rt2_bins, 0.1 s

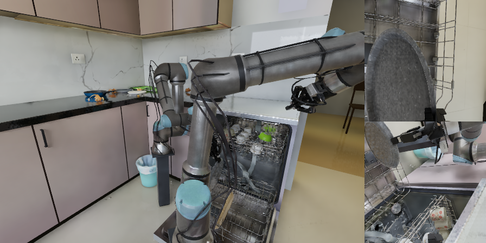R 487 -237 941, -14 76 -63, -11 62 77, 0. L 245 -72 627, 32 -39 -86, 57 -64 51, 6. Camera -158 -838 1115, 24 92 -30, 97 -26 0

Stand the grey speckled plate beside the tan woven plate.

0 128 128 128 128 128 128 255 127 128 116 128 127 128 255
